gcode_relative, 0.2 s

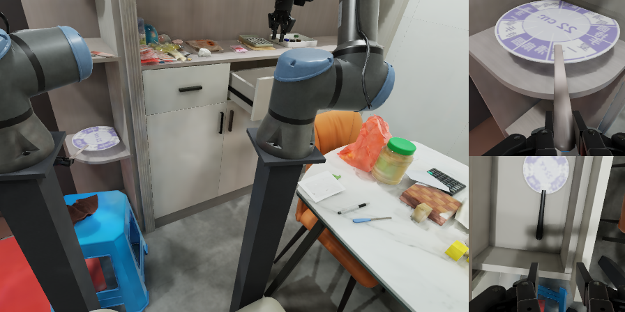R 673 -510 127, -1 0 -100, -88 -47 1, 39. L 514 397 -381, 74 -35 -58, -42 -91 1, 21. Camera -565 -3 394, 78 -24 -57, -22 -97 11

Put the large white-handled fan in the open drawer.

T1 G91 G1 X0.0 Y0.0 Z0.0 A0.0 B0.0 C0.0 S38.4
T2 G91 G1 X-39.5 Y12.9 Z22.6 A-0.1 B-0.2 C-4.8 S0.0
